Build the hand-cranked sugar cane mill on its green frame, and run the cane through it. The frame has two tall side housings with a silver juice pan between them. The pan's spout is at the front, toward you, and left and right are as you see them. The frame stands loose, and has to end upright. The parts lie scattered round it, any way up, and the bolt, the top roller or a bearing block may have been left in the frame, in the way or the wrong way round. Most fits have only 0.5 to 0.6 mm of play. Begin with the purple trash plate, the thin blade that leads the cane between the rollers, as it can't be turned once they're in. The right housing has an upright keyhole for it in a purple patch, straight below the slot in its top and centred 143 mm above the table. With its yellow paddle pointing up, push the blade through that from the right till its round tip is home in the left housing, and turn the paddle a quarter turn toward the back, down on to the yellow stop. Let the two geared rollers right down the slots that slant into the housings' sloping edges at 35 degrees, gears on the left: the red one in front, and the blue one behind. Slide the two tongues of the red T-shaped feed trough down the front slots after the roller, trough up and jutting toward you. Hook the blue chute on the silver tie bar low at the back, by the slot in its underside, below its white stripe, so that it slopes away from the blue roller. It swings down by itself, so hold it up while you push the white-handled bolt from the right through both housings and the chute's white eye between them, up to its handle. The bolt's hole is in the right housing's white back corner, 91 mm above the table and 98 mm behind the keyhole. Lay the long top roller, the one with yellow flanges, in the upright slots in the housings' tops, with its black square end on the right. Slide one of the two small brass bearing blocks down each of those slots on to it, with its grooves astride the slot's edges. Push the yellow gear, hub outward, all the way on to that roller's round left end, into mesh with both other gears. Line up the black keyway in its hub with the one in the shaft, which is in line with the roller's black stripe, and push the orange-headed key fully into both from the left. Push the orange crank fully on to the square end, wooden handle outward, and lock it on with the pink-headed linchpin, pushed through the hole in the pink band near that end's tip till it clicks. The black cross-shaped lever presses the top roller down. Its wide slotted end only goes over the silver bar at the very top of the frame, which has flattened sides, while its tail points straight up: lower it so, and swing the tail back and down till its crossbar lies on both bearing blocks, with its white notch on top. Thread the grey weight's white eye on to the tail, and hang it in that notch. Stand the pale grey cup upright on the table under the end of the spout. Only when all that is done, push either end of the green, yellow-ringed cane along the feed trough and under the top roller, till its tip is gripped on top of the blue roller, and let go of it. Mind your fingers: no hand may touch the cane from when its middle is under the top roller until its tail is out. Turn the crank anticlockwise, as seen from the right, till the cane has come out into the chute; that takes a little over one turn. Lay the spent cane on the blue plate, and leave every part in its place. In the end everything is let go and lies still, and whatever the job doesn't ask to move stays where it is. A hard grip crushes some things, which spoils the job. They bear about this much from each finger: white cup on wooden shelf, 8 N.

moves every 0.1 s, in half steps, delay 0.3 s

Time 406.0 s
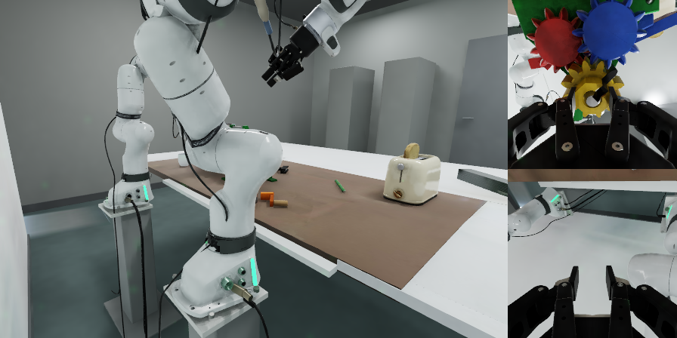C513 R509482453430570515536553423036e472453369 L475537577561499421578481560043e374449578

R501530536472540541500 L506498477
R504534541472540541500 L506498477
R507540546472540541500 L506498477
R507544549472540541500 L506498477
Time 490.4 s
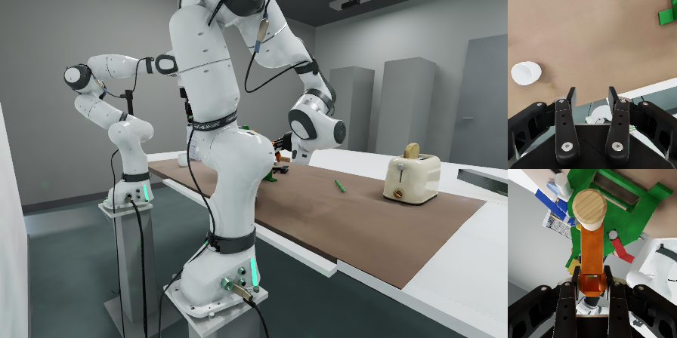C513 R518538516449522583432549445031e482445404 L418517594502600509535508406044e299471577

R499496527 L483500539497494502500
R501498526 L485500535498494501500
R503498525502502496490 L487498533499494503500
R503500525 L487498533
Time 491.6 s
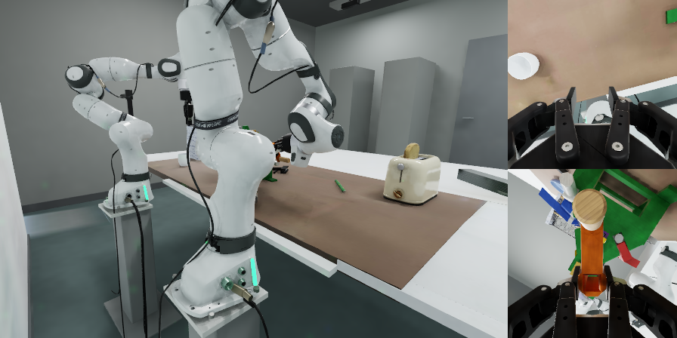C513 R518538519449520584432551447031e485445406 L413520602501600498541497409044e298472577

R503500505 L497496514507500503500
L500498510
L501498504
L502500503
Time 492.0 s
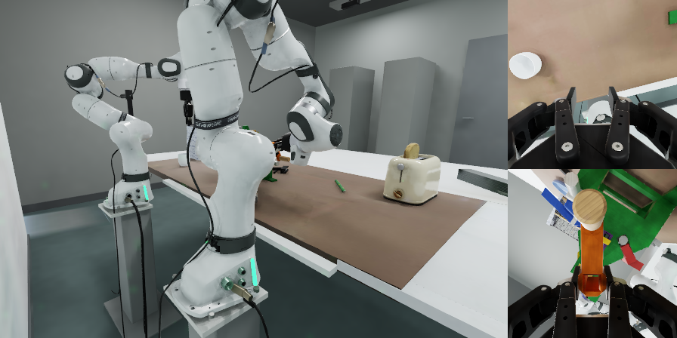C513 R518538522450520584433552448031e485445407 L413520603501600498541498409044e298472575

hold
hold
hold
hold
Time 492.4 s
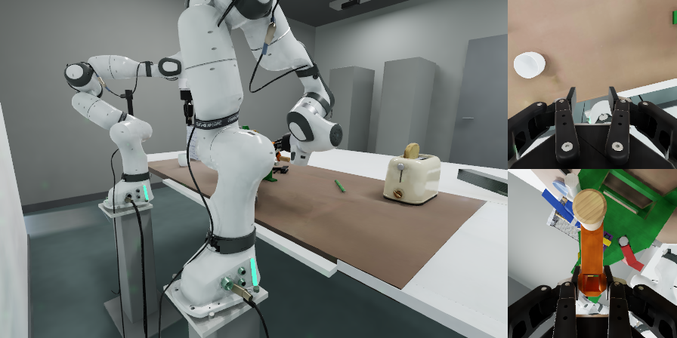C513 R518538522450520584433552448031e486445407 L413519604500600500541500409044e299470574

hold
hold
hold
hold
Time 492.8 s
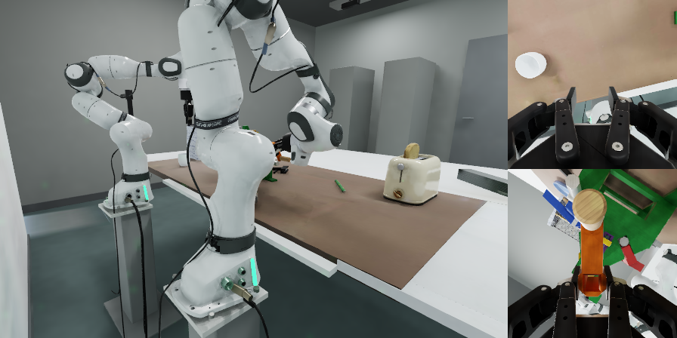C513 R519538522451520585432552448031e485445407 L413519605499600501541501409044e299470574

R494498502500502500490
R490498507500506500490
R490498507
R484502509
R481502508
R481502508
R480502509
R480502509
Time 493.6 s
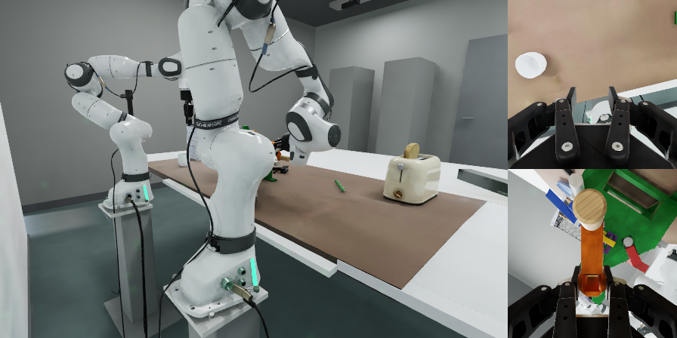C513 R519538524452519586431552450031e485445407 L413520605499600501541501409044e299470574

R480502509
R479500512
R477500516
R475500520
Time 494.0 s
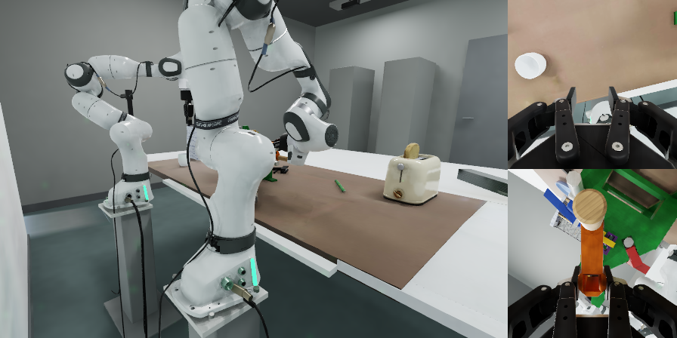C513 R517538525452520586431552450031e485445408 L413520605499600501541501409044e299470574

R500500500500500500490
hold
hold
hold
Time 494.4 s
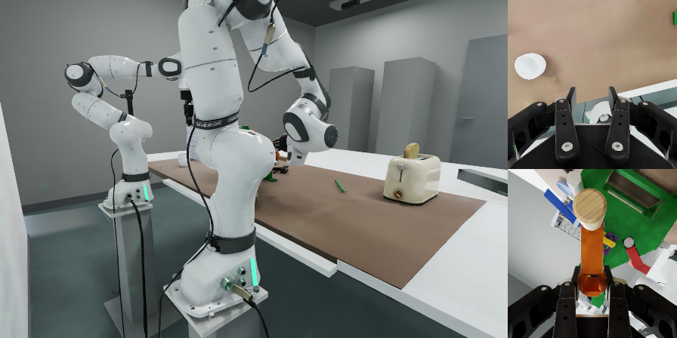C513 R517538525453519586431552450031e485445408 L413519604500600501541501409044e299471574

hold
R498502501496502498490
R498504501494504495490
R499504503492504496490
R499504506489504498490
R499506506488504503490
R498506504484504509490
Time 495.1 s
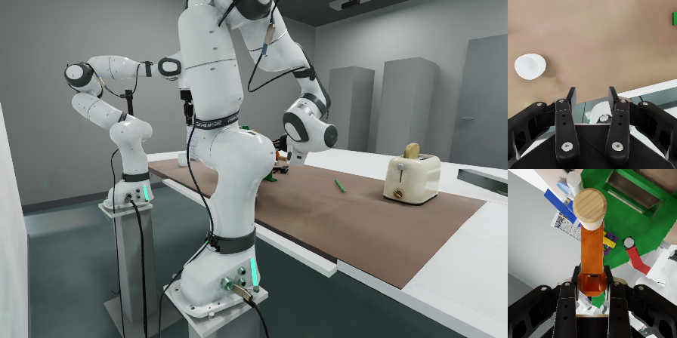C513 R517538525453519586431552450031e485445407 L413519604500600501541500409044e299471574

R498508504484504511490
R497508502484502511490
R496508501489502502490
R493506500494500495490
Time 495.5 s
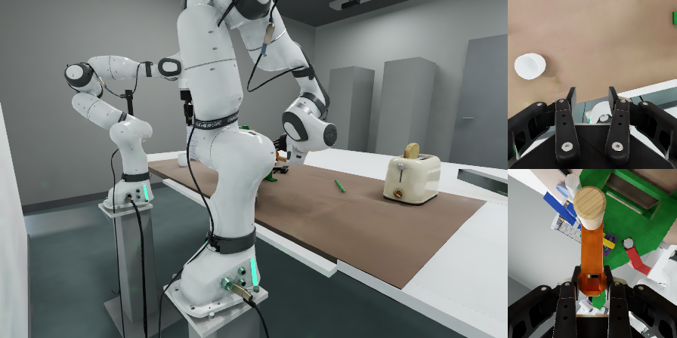C513 R517539525454521586429549450031e484445407 L413520604500600501541501409044e299471574

R493506500499500488490
R492506498504500485490
R491504497506500481490
R491504497508502483490
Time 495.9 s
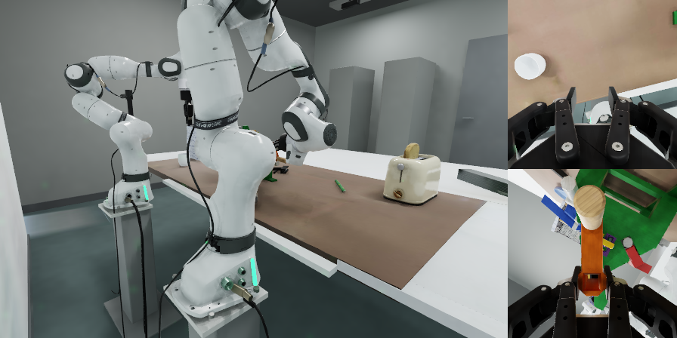C513 R517539525454521586427546449031e484445407 L413520604500600501540501409044e299471574

R488502496508502483490
R487502495508504483490
R487500495505502487490
R487498495502502492490
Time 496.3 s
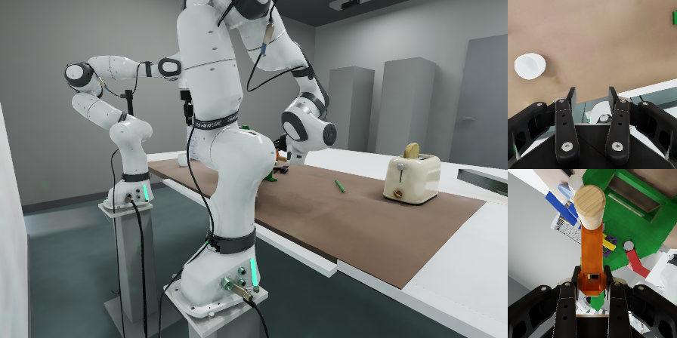C513 R517539525454521586432554451031e484445407 L413520604500600501541501409044e299471574

R488496496497502499490
R488494496492502506490
R488492496490502510490
R491492497486502515490
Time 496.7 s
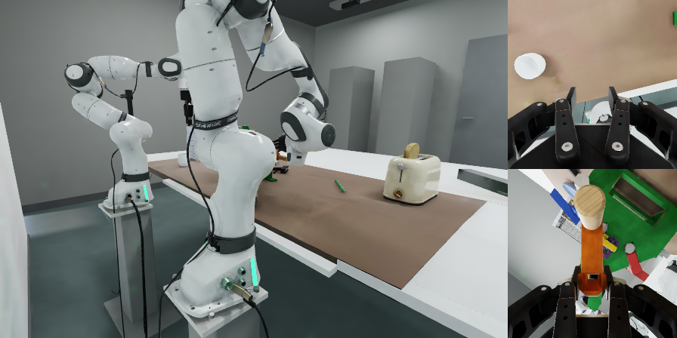C513 R517539525456521587435559453031e483445406 L413520604500600501541501409044e299471574

R492490498484500516490
R492490498484500516490
R494490502483498514490
R497490502485498513490
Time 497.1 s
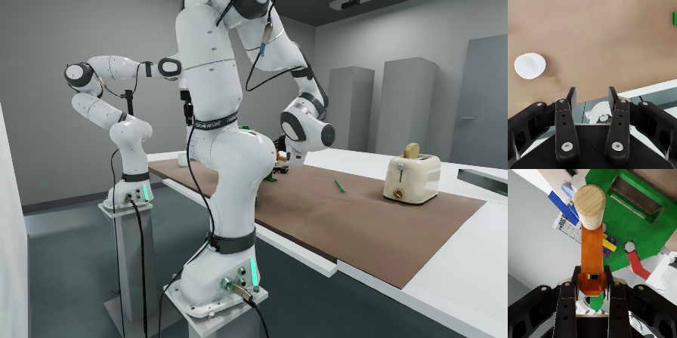C513 R517539525456521587431555452031e483445406 L413520604500600501541501409044e299471574

R499492506488498508490
R502492506492498503490
R503494508498498497490
R503496508502498492490
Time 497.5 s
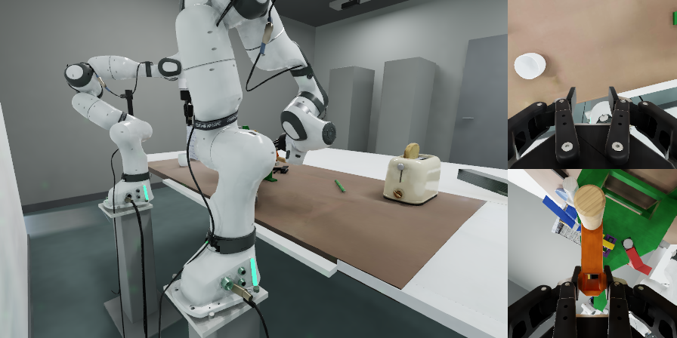C513 R517539525455523586428547449031e483445406 L413520604500600501541501409044e299471574

R504498509505498489490
R504500509509500484490
R503502508510500483490
R503506508510500483490
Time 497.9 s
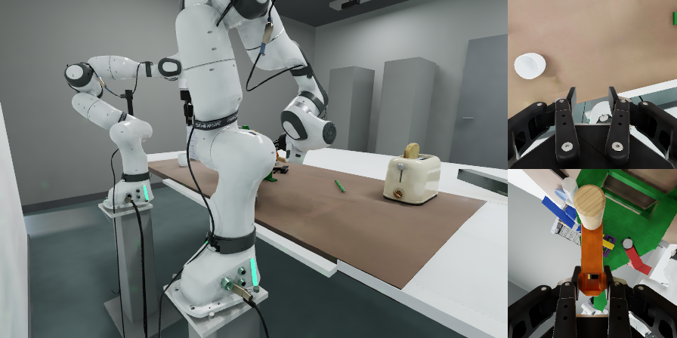C513 R517539525454523586428547449031e483445406 L413520604500600501541501409044e299471574

R502508506510502486490
R501510504509504489490
R497512502505504494490
R494512502
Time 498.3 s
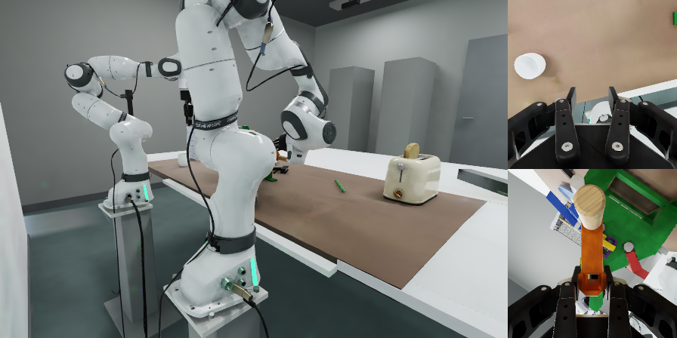C513 R517539525455523586434556450031e483445406 L413520604500600501541501409044e299471574

R492512498496502505490
R491512497492502510490
R488512496487502513490
R487510495485502517490
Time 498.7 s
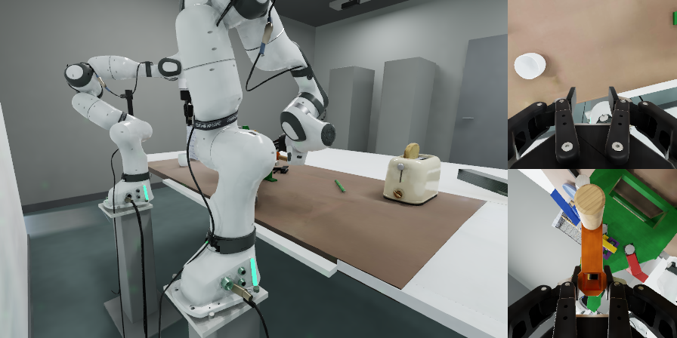C513 R518539525456521587435560453031e483445406 L413520604500600501541501409044e299471574

R485508493484500519490
R484506494484500519490
R483502492482498517490
R483498492484498516490
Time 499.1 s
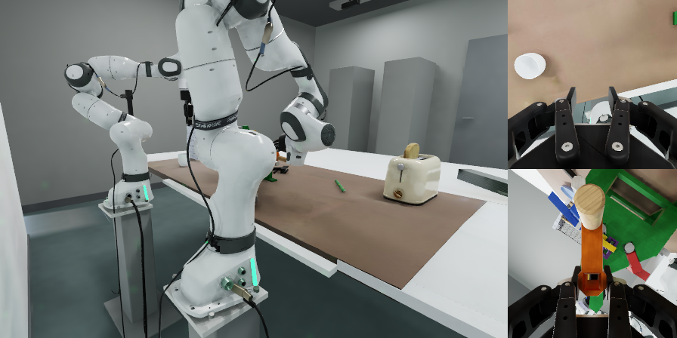C513 R517539525456521587432555452031e483445406 L413520604500600501541501409044e299471574

R484494494488496508490
R485490493491496501490
R487488495498496494490
R489486495500496490490
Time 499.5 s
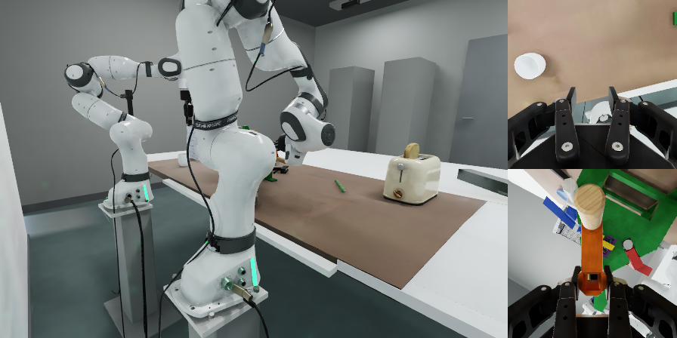C513 R517539525455522587427547450031e483445406 L413520604500600501541501409044e299471574

R492486496504496485490
R495488496508498483490
R498488497509498482490
R499488498509500484490
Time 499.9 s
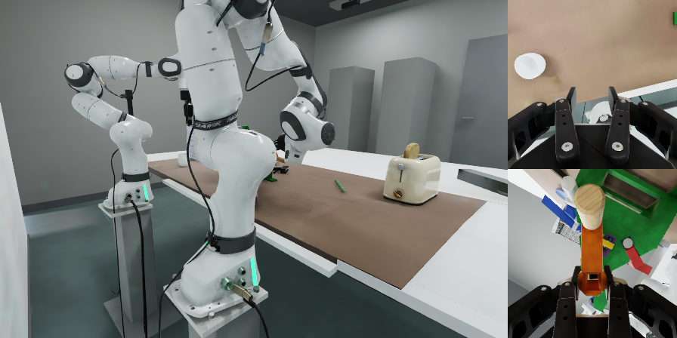C513 R517539526455522586428548450031e483445406 L413520604500600501541501409044e299471574

R500490500505500489490
R498492501504502495490
R497498502498502501490
R495502503493502507490
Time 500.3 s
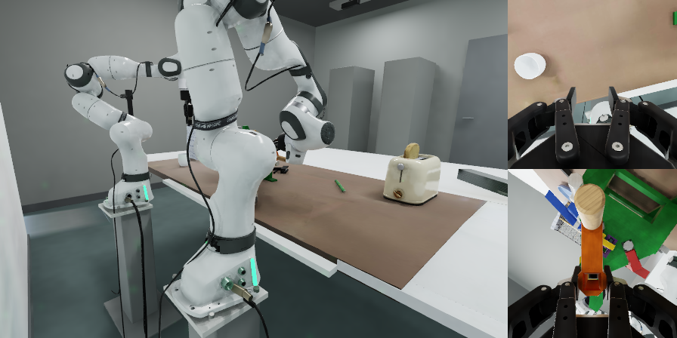C513 R517538526455522587432555451031e483445406 L413520604500600501541501409044e299471574

R495502503493502507490
R497500502495502506490
R497500502496502505490
R497500502496502505490
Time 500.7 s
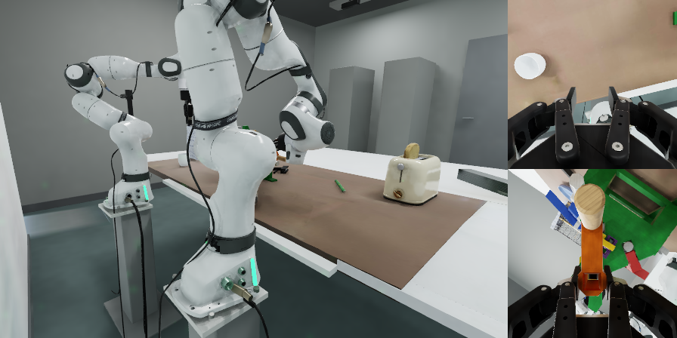C513 R517539526455523587433556451031e483445406 L413520604500600501541501409044e299471574

R497500502496502505490
hold
hold
hold
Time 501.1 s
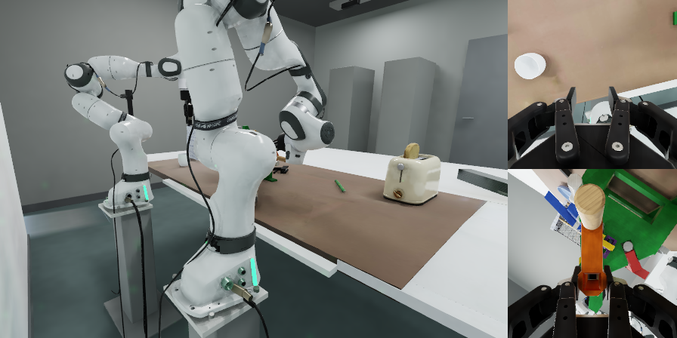C513 R516539526455523586432554451031e483445406 L413520604500600501541501409044e299471574

R502500499
R507502495
R510502490
R514504488
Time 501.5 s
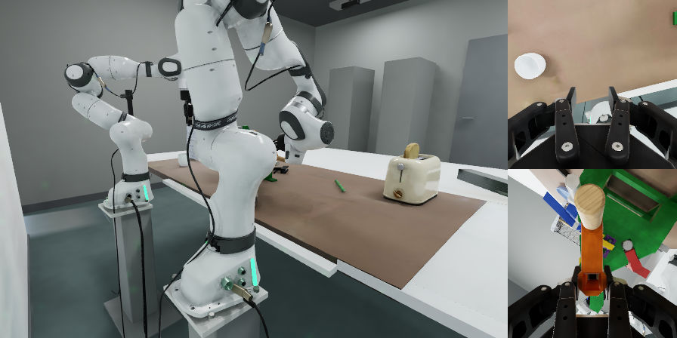C513 R516539526455523586431552450031e483445406 L413520604500600501541501409044e299471574

R513500487
R509498484
R507498485
R507498485
R507498485
R507496485
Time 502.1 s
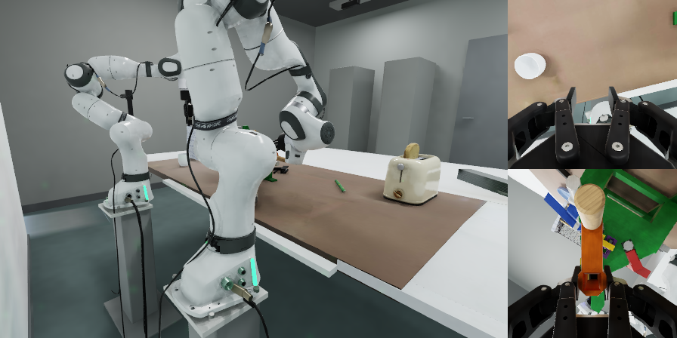C513 R517539526456523587430552450031e483445406 L413520604500600501541501409044e299471574

R507498485
R505496487
R501496487
R496496491
R493496493
R491496494
R492498496
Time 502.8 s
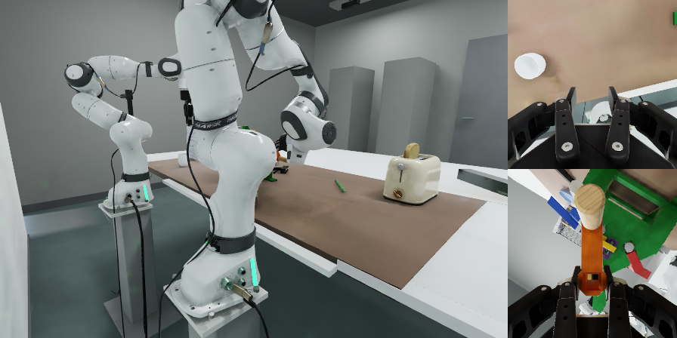C513 R518539525456523587430552451031e483445406 L413520604500600501541501409044e299471574

R493500497
hold
hold
hold
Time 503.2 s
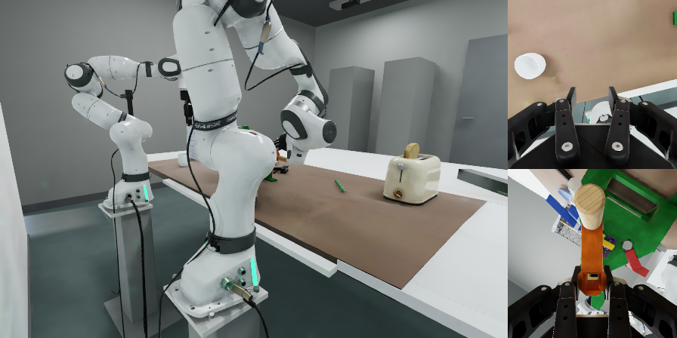C513 R518538524456523587431552450031e482445405 L413520604500600501541501409044e299471574

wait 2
R497500507
R495502513
R493502515
R492502520
R491500523
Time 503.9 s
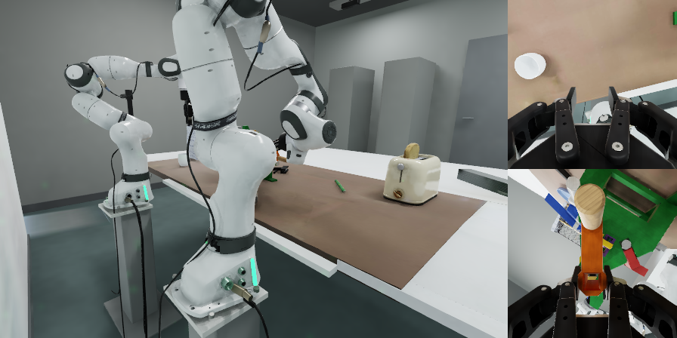C513 R517538524455523586431552450031e482445405 L413520604500600501541501409044e299471574

R493500525
R489500530
R485500535
R483502536
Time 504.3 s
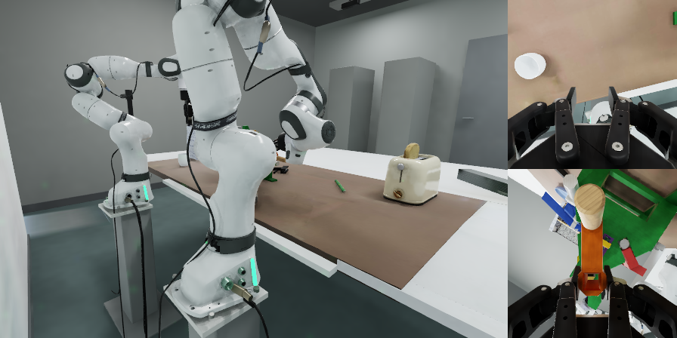C513 R516539524455524586431552449031e482445405 L413520604500600501541501409044e299471574

R482502537
R477502537
R477500537
R474500540
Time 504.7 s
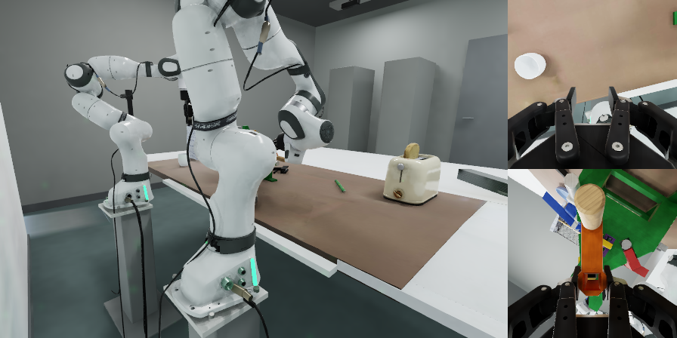C513 R516539525455524586431552450031e481445405 L413520604500600501541501409044e299471574

R472502541
R474502540
R474502540
R470502545
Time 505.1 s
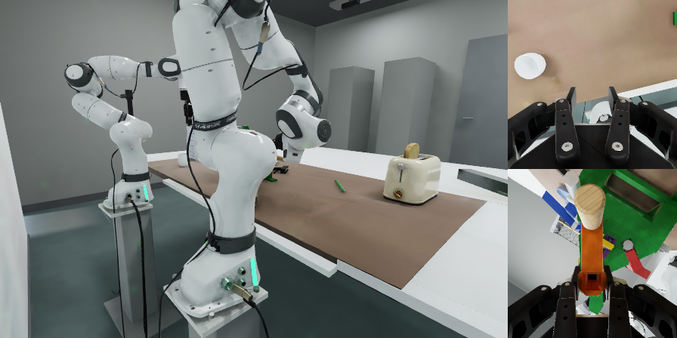C513 R515538527456524586431553450031e481445405 L413520604500600501541501409044e299471574

R467502547
R465502551
R500500500500500500490
hold
hold
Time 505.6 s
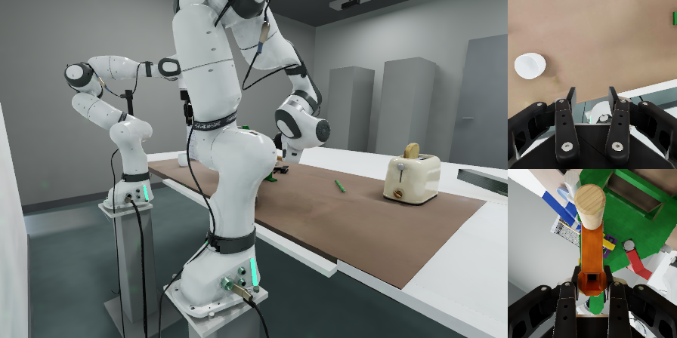C513 R514538528457524587431553451031e481445405 L413520604500600501541501409044e299471574

hold
R493500505495500506490
R488502508491498511490
R485502513489498515490
R484502516491496508490
R481502518497496502490
R482502520504496492490
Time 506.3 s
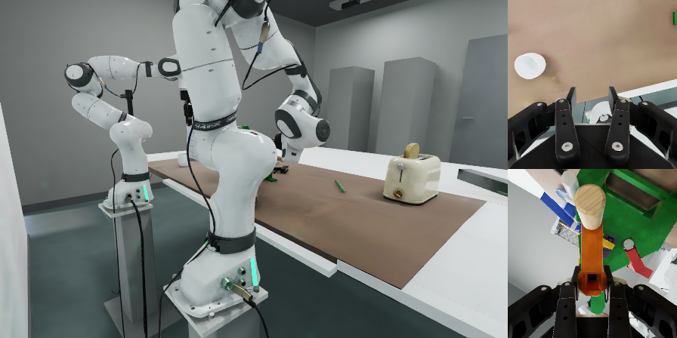C513 R514538527456525586429549450031e481445405 L413520604500600501541501409044e299471574

R482502520511496485490
R482502520515496480490
R482502520519496478490
R481502518513498487490
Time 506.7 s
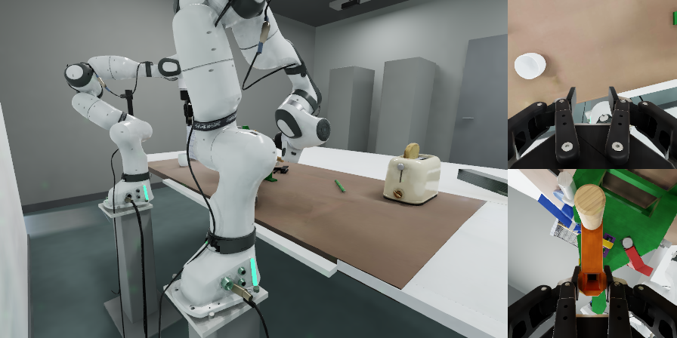C513 R514538527456525586428548449031e481445405 L413520604500600501541501409044e299471574

R481502518507500495490
R478502520501498504490
R473500521497498509490
R473500521497498509490
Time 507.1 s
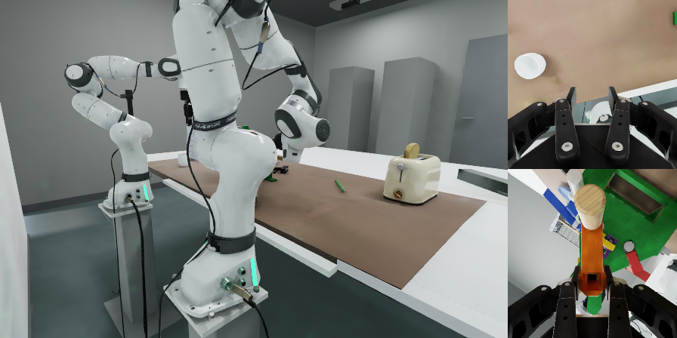C513 R514538528456524587433556451031e481445405 L413520604500600501541501409044e299471574

R473500521497498507490
R473500521
R473500521
R473500521
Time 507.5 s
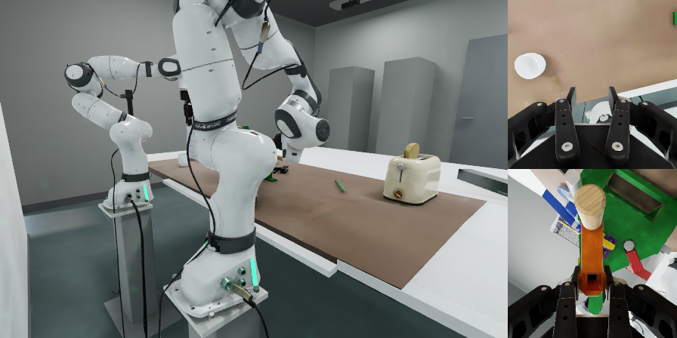C513 R514538528456524587432554450031e481445405 L413520604500600501541501409044e299471574

R473500521
R473500521
R473500521
R470500528
R465500534
R460500540
R457502547
R453502552
R448502558
R444502563
R500500500500500500490
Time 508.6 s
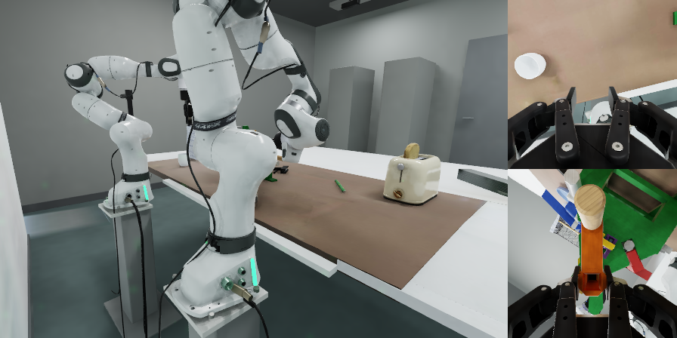C513 R514538528457525587431553450031e481445405 L413520604500600501541501409044e299471574

hold
hold
hold
R495500506
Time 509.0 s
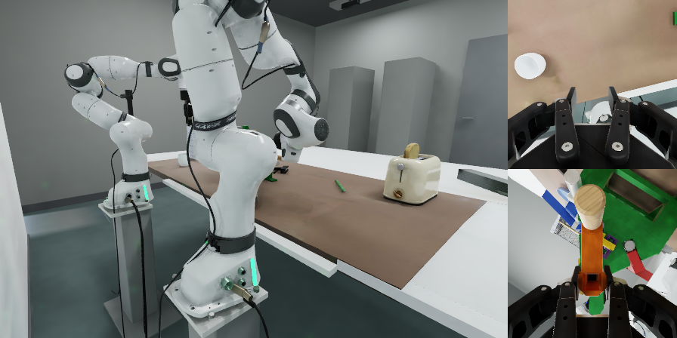C513 R514538528457525587431553451031e481445405 L413520604500600501541501409044e299471574

R489500512
R485500517
R481502525
R475502531
R470502538
R466502543
R461502549
R457502554498498501490
R454504556
